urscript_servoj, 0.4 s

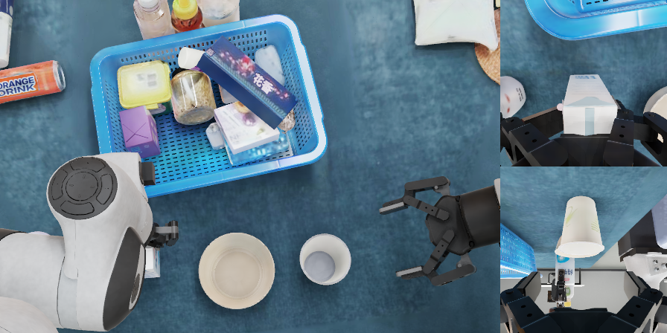R joints 11 2 -34 -155 52 105 -24, 303 -195 148, -10 86 -49, -99 -11 1, 85. L joints -6 -9 -7 -166 -4 157 -55, 338 175 103, 0 0 -100, 0 -100 0, 42. Camera 161 22 1031, 29 -2 -96, -8 -100 0
servoj([0.1917, 0.0370, -0.5977, -2.7029, 0.9115, 1.8377, -0.4205]) # right
rq_move(1) # right
servoj([-0.1076, -0.1620, -0.1236, -2.8993, -0.0646, 2.7387, -0.9531]) # left
rq_move(129) # left

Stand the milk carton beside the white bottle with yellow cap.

rq_move(0) # right
servoj([-0.1131, -0.1274, -0.1096, -2.9062, -0.1039, 2.7756, -0.9071]) # left
rq_move(180) # left
